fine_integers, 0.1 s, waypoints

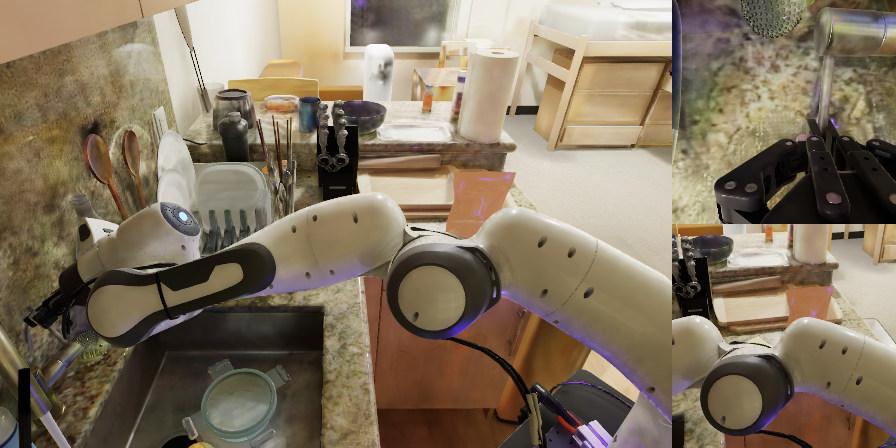R 744 623 136, 45 69 -56, -79 60 11, 10. Camera 32 510 656, 67 -50 -55, -60 -80 0
74367,62300,13631,-9321,20336,6336,985

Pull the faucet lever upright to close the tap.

72240,60794,14895,-9423,19190,6340,0
